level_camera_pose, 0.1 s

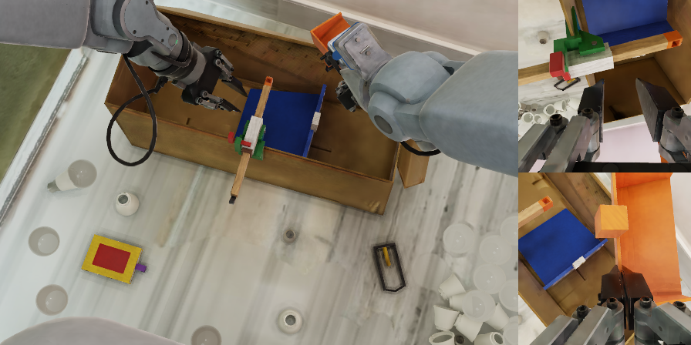R 142 868 431, -9 86 50, 77 -26 58, 2. L -32 918 412, 53 85 -4, 37 -19 91, 27. Camera 1211, 0 95 30, 100 0 0
R536717358491586550577474558002 L492730353553585496537481591027

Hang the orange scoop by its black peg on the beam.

R525721364477587543560477577000 L492730353553585496536482591028
